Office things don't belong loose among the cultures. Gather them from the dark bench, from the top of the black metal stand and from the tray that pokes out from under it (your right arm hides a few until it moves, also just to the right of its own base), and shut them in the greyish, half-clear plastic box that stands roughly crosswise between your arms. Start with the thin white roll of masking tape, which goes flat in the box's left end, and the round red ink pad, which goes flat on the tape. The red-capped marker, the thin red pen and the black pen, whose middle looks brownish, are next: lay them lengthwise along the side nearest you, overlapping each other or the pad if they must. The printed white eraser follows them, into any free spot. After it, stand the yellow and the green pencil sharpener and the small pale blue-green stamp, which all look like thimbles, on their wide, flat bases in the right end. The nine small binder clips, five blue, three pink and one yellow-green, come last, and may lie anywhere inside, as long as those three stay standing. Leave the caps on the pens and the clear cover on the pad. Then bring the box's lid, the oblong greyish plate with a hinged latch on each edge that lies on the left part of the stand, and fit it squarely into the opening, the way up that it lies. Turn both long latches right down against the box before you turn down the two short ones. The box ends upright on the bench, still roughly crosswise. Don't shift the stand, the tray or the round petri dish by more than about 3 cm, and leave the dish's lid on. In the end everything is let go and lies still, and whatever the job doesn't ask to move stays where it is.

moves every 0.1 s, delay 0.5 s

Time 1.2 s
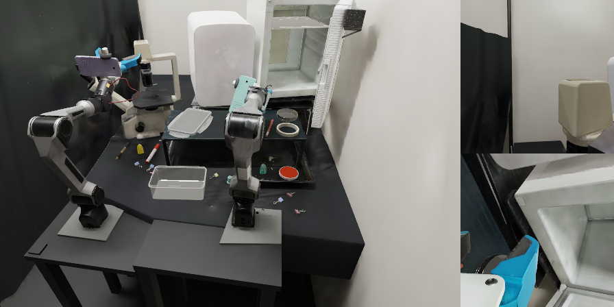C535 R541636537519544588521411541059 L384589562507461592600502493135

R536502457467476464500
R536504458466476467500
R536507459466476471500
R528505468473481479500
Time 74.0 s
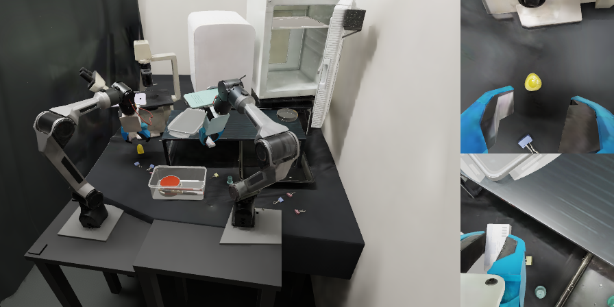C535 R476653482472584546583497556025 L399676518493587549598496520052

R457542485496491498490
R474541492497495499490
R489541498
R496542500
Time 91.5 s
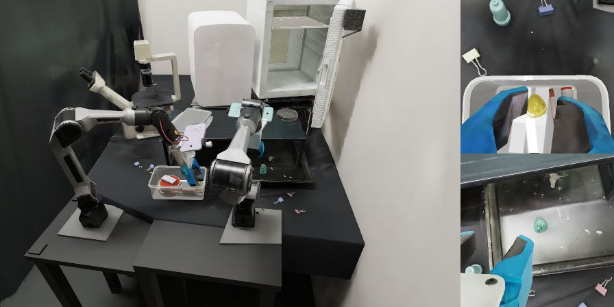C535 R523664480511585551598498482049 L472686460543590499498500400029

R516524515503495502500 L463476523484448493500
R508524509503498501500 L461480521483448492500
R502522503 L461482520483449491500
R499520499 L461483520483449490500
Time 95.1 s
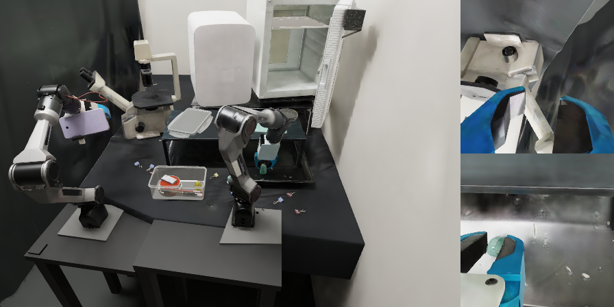C535 R537688491498591542600501503022 L371640508496569573404519478034

L497494502
L498496501
R499501499 L499497501
R499501499 L499498501
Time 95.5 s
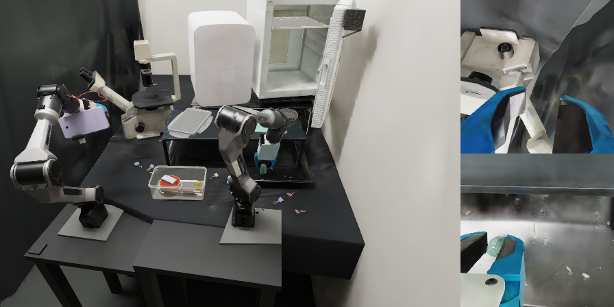C535 R537688491498591542600501503022 L369640508495569573405520474034

R499501499
R499501499
R499501499
R499501499
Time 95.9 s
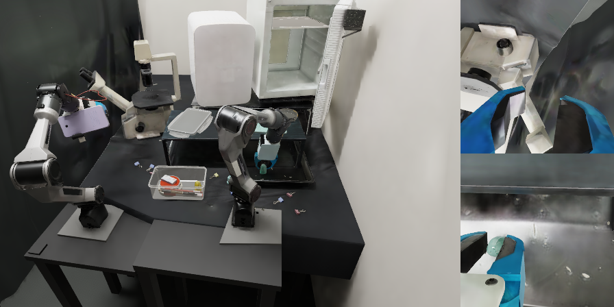C535 R537688491498591542600501503022 L368638508494568573406520474034

R500490499
R501478499
R498470498
R497463499
R475463496501494501490
R455465492500488502490
R435468487500478501490
R426470483501471499490
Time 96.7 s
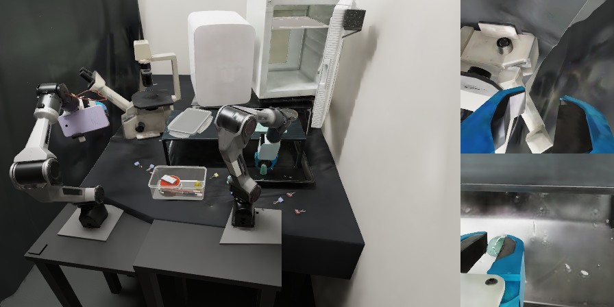C535 R537688490498591541600501503022 L368638509494567574406520474034

R424471482505465497490
R426471482507462497490
R426471481509459497490
R426471479510457498490
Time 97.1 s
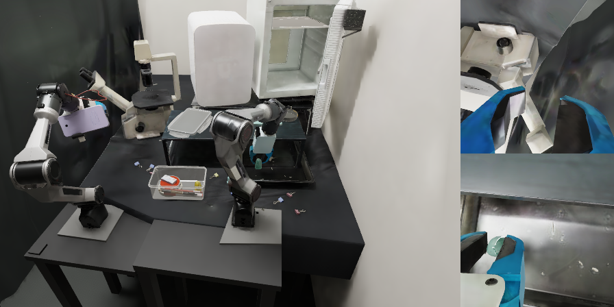C535 R527678488493592539599502513022 L368638509494567574406520474034

R427471476510457500490
R428471473509458501490
R433475470505462502490
R438479469502466502490
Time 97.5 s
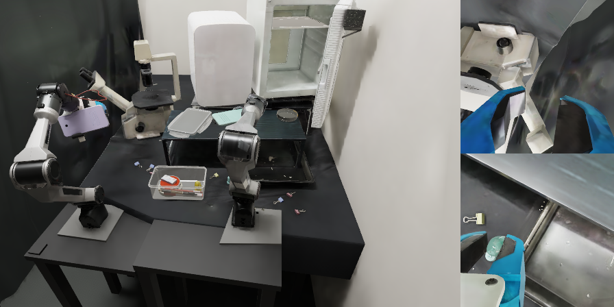C535 R502672480480591536585498552022 L368638509494567574406520474034

R453491474497474501490
R464502479493481500490
R480507490493489500490
R489507496494494501490
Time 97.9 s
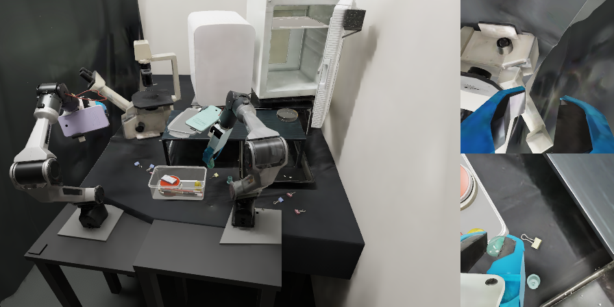C535 R478666471464589529549492587022 L368638509494567574406520474034

R493501500496497502490
R494496501
R495494501
R495493500
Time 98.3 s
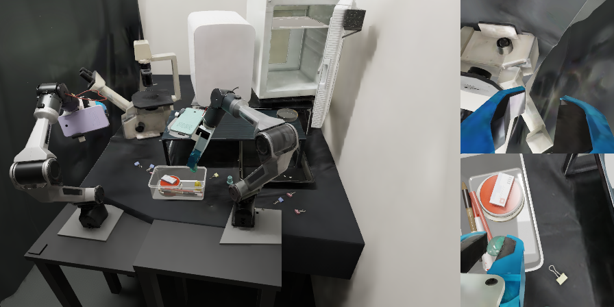C535 R465667462459590514523495597022 L368638509494567574406520474034

R495493500
R495493500
R496493500
R497494500
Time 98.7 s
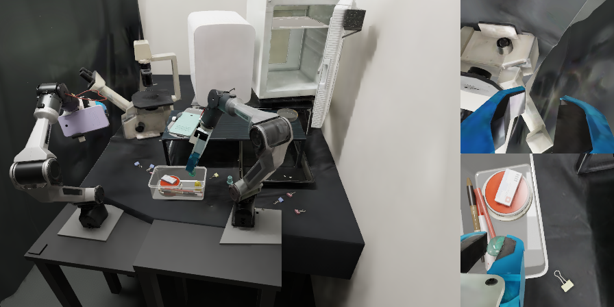C535 R464670462460591508518499598022 L368638509494567574406520474034

R498496501
hold
hold
hold
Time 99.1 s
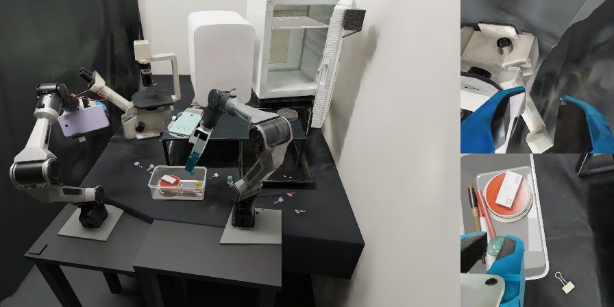C535 R463669461459591508518500598022 L368638509494567574406520474034

hold
R496507499
R492515497499500499490
R493523498
